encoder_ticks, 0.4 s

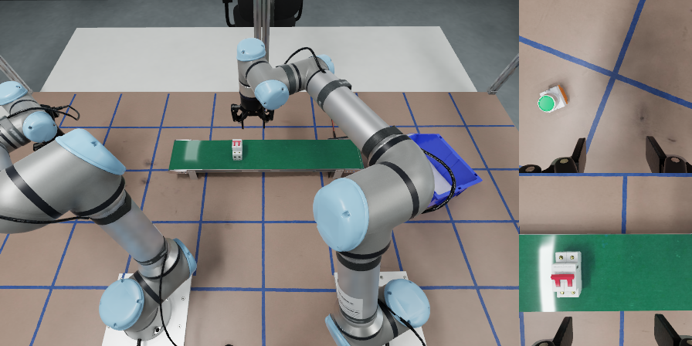R joints 115 -64 69 -97 -91 24, 570 31 184, 2 -1 -100, 1 -100 1, 71. L joints -43 -106 -95 -68 90 25, 500 700 101, -1 0 -100, 36 -93 0, 55. Camera -106 10 956, 53 0 -85, 0 -100 0
3354,1318,2837,944,1015,2317,71,1559,845,967,1270,3069,2332,55

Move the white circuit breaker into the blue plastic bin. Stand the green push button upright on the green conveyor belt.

3403,1435,2776,902,1021,2368,65,1634,734,997,1349,3068,2374,56
